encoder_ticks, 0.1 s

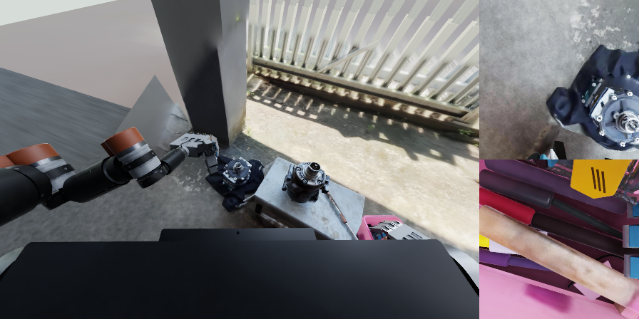R joints 95 -34 17 32 -140 -60 29, 243 -688 88, -37 -14 -92, -91 26 33, 77, tips -100 -53 143, -125 -149 145, -95 -161 142, -68 -179 139. L joints -143 -84 -25 99 3 -78 117, 520 116 400, -32 -3 -95, 90 31 -31, 110, tips -103 46 145, -138 176 141, -109 192 140, -76 202 139. Torso joints 15. Base. Camera 129 -2 952, 61 -1 -79, -1 -100 0
3133,1661,2242,2407,450,1362,2377,77,-100,-53,143,-125,-149,145,-95,-161,142,-68,-179,139,416,1089,1758,3180,2084,1163,3385,110,-103,46,145,-138,176,141,-109,192,140,-76,202,139,15,0,0,2048

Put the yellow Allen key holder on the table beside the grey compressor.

3130,1664,2245,2415,455,1368,2374,77,-100,-53,143,-125,-149,145,-94,-160,142,-68,-179,139,416,1089,1758,3180,2084,1163,3385,112,-102,46,144,-138,176,141,-109,192,140,-76,202,139,15,0,0,2048
